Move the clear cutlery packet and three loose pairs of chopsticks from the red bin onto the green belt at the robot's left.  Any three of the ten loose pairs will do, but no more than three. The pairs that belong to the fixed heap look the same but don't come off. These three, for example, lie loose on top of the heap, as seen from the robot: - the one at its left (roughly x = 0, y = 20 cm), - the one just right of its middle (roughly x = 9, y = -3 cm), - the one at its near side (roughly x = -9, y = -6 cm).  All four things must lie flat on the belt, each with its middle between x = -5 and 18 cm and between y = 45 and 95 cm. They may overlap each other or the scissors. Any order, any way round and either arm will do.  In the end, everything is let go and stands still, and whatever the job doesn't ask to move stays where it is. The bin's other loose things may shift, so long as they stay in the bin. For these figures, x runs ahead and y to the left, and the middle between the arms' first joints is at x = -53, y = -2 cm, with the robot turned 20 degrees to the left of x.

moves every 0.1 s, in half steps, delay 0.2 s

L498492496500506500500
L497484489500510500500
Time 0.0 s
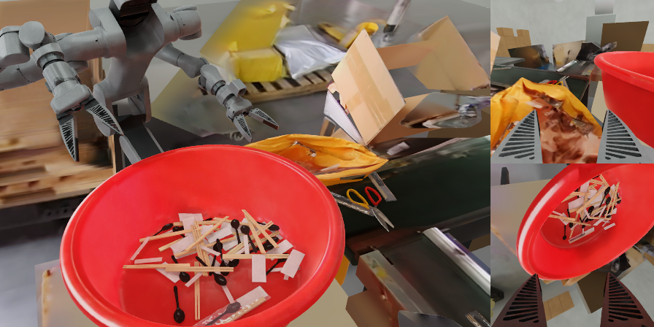C534 R410638474550563441587464534119e301632545 L521683571564534431427501432119e415632695

L490462472501522501500
L486446461501534501500
L477424436504548501500
L471414421507556501500
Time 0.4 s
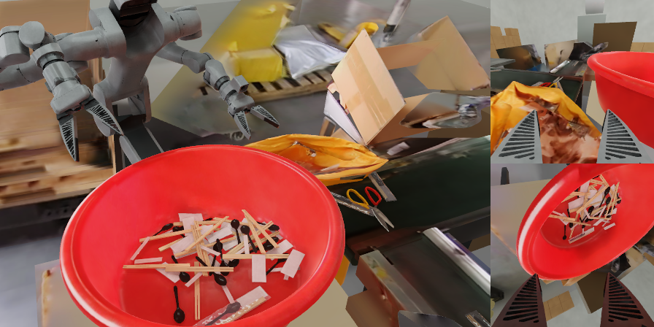C534 R410638474550563441587464534119e301632545 L520680569558535427421501438119e417632696

L463408397508560500500e747634455
L462410383510562498500e817604413
L466424376517558493500e845524387
L470430371522556490500e836420385
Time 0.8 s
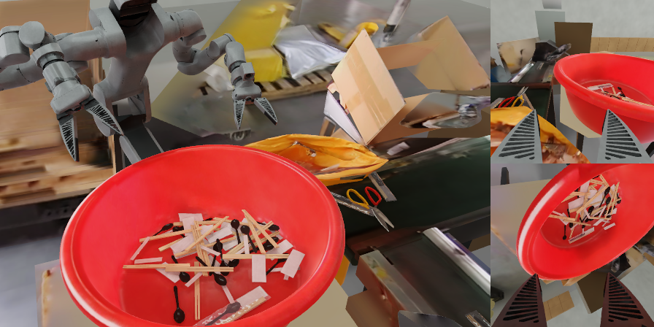C534 R410638474550563441587464534119e301632545 L512665553522541412403499475119e453650692

L471452367528552487500e804348372
L480468367530546484500e753290364
L486492372530538481495e690292350
L487506370527536481495e641338318
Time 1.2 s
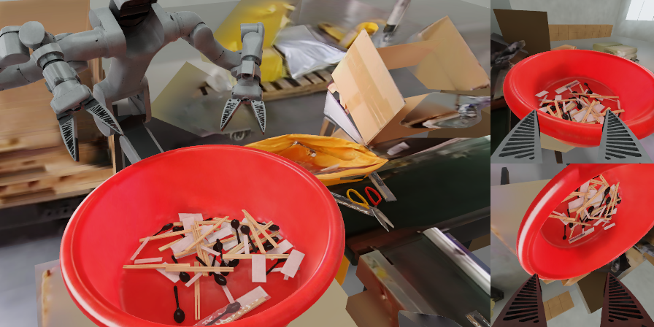C534 R410638474550563441587464534119e301632545 L499659529488553416401498513119e505644671

L477536375527534481492e605390299
L469560373529536480492e577416285
L457588386528536477492e552432292
L449602398527534476492e526440306
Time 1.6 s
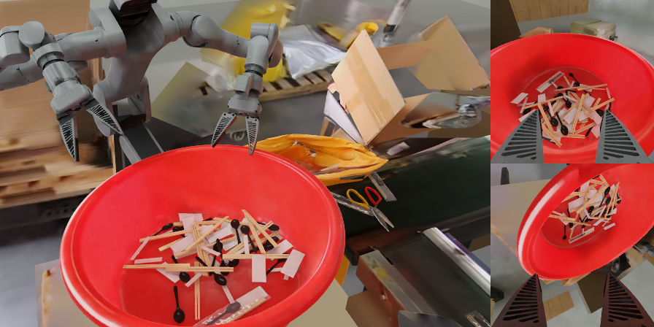C534 R410638474550563441587464534119e301632545 L493664514476565428405499531111e527624649

L448604414523532477492e503450328
L452588422516526485492e486462356
L460560437511518491492
L466550451507514493492
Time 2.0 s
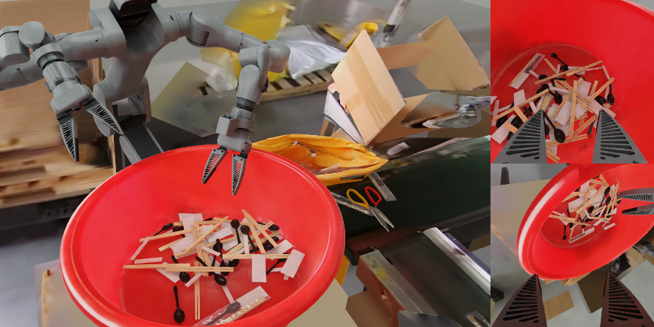C534 R410638474550563441587464534119e301632545 L482690497471582451415501553096e532615613

L474534466504510496492
L483520477503506497492
L495506485501504499492e495480479
L498500493500502500492e500482492
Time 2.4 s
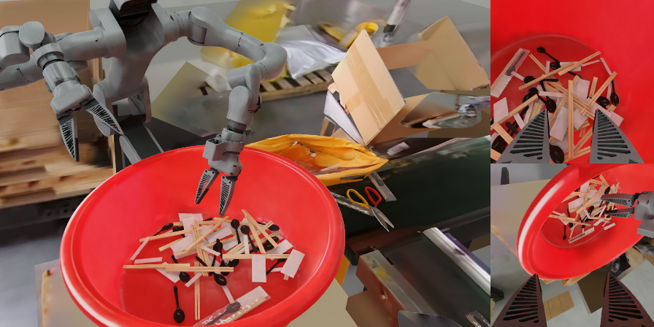C534 R410638474550563441587464534119e301632545 L476701489470586459420502560082e529612597

L504490493499500499492
L503496497499500499492
L500500500500500500492
L500500500500500500492
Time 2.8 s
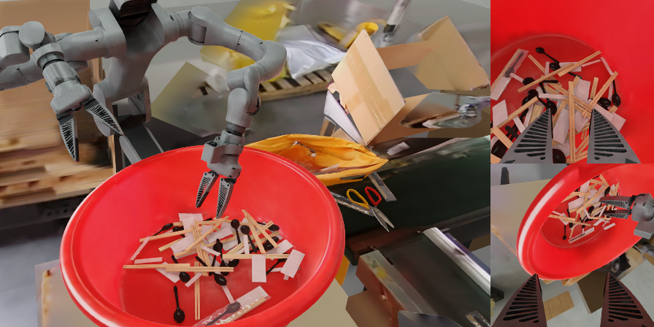C534 R410638474550563441587464534119e301632545 L476701488470586459421502561069e528610595

L499500501500500500492
L499500501500500500492
L497500500500500500492
L497500500500500500492
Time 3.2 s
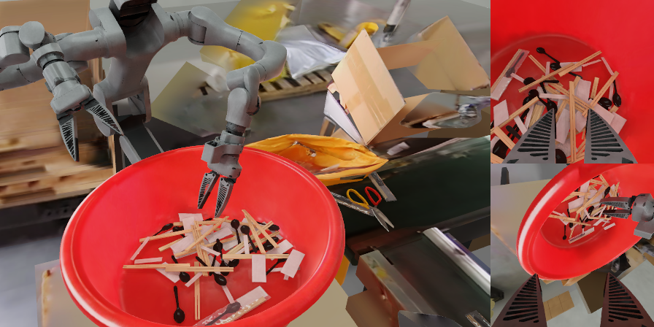C534 R410638474550563441587464534119e301632545 L476701488471586459421502561056e528610595

L499500501501500501492
L499500501501500501492
L499500501500500500492
L499500501500500500492
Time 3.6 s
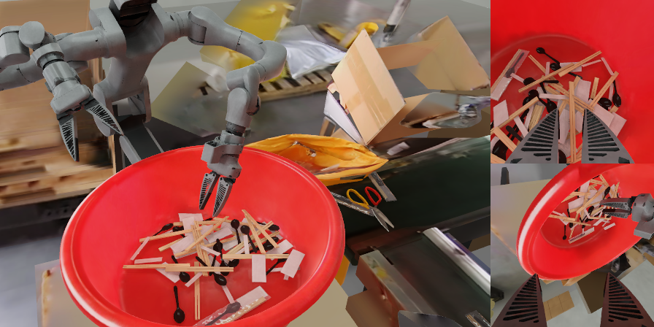C534 R410638474550563441587464534119e301632545 L476701487471586459421502561042e528610595

L499500501500500500492
L499500501500500500493
hold
hold
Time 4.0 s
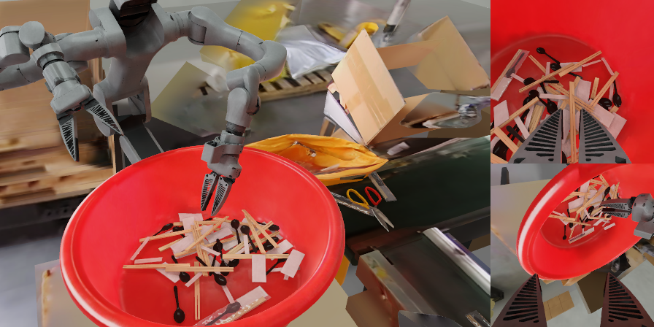C534 R410638474550563441587464534119e301632545 L476701487471586459421503561029e528610595

hold
L497512500
L496526499503498500500
L495550493504498498500
L495568490505496497500
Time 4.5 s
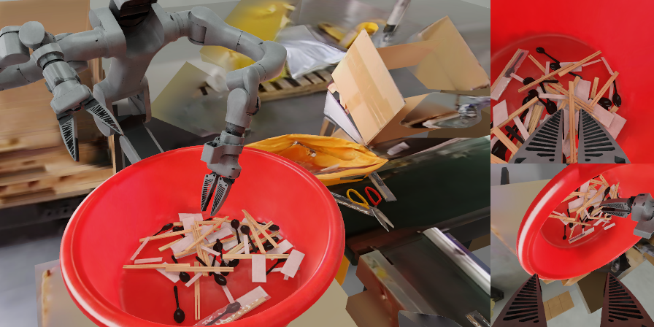C534 R410638474550563441587464534119e301632545 L476701488471586459421502561027e528610595

L494564489
L492556491e488512481
L498542493e492502488
L501522490
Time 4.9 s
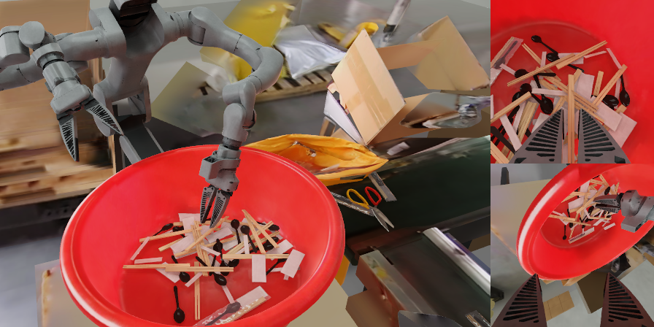C534 R410638474550563441587464534119e301632545 L474714487473588461420501560027e525615591

L501512493
L501512496
L503508497500500497495
L501504496500500497495
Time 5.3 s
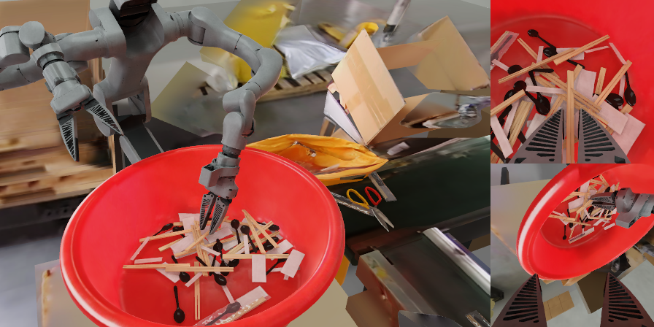C534 R410638474550563441587464534119e301632545 L474719486473588461420501560027e524616589

L503502497501500499492
L506502500500500500492
L506502500500500500492
L504500498499500499494
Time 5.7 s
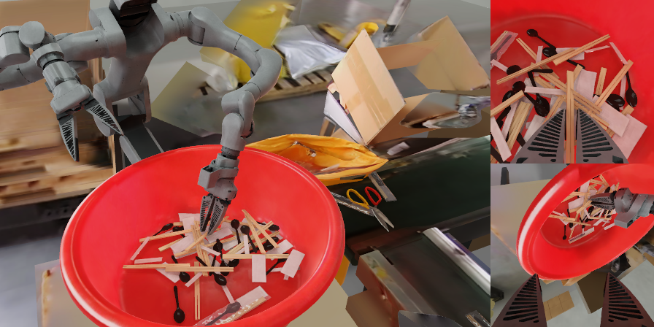C534 R410638474550563441587464534119e301632545 L473720486473588461420501560017e524616589

L501500499499500499495
L501500499499500499495
L501500499500500500495
L501500499500500500495
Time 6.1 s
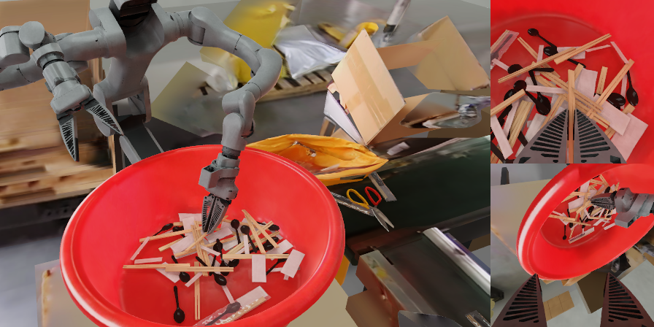C534 R410638474550563441587464534119e301632545 L474720486473588461420502559009e524616589

L501500499500500500495
L501492499500500500506
L501484499
L500468500
L500456500
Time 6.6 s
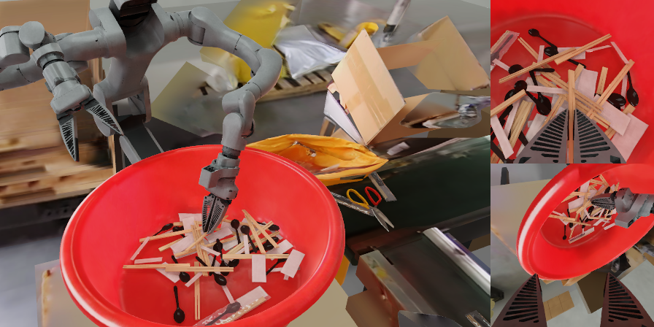C534 R410638474550563441587464534119e301632545 L474719486473588461420502559008e524616589

L503446500
L503440500e507456498
L501454501e504458496
L508466494
